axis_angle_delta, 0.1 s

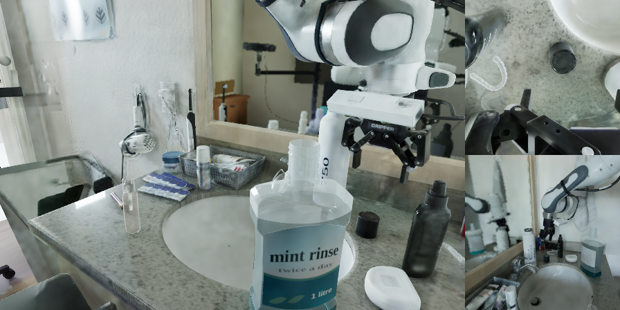R 663 -164 136, 15 2 -99, 4 100 2, 87. Camera 85 -356 363, 65 68 -33, 72 -69 0

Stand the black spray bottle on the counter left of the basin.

position: -0.7 -2.5 4.2; rotation: -0.14 0.09 -0.99 6.6; gripper: 8.8
